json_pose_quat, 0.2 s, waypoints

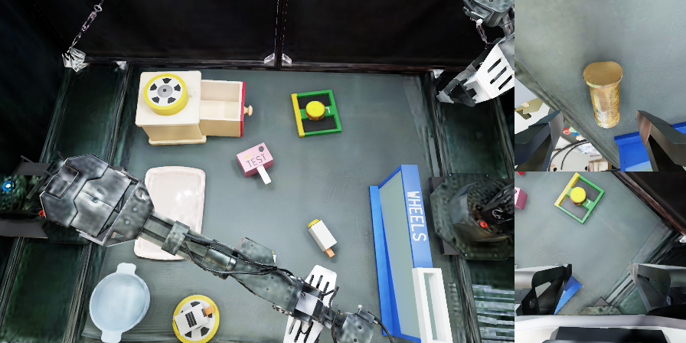R 166 -306 298, 30 28 -91, 69 -72 0, 64. L -229 -97 59, -18 -40 -90, 91 -41 0, 64. Camera -201 28 784, 36 2 -93, 4 -100 -1
{"right": {"position": [0.166, -0.306, 0.298], "rotation": [0.076, -0.908, -0.363, -0.195], "gripper": 0.064}, "left": {"position": [-0.229, -0.097, 0.059], "rotation": [0.121, 0.819, 0.529, -0.188], "gripper": 0.064}}

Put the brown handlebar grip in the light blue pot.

{"right": {"position": [0.168, -0.302, 0.304], "rotation": [0.082, -0.904, -0.367, -0.203]}, "left": {"position": [-0.233, -0.103, 0.071], "rotation": [0.129, 0.819, 0.521, -0.202]}}
